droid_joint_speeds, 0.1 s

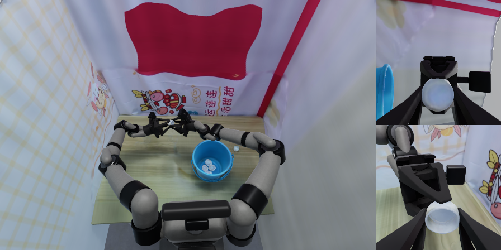R joints -77 35 -91 -90 76 -16 -18, 493 79 278, 34 90 -28, 94 -35 0, 35. L joints -54 34 -53 -49 104 75 -73, 498 95 272, 15 -96 23, 11 25 96, 35. Camera -106 23 1179, 54 -2 -84, -5 -100 -1

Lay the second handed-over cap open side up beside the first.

[0.03, 0.00, 0.04, 0.02, 0.00, -0.02, -0.05, 0.77, 0.01, 0.00, -0.01, 0.00, 0.04, 0.03, -0.01, 0.78]
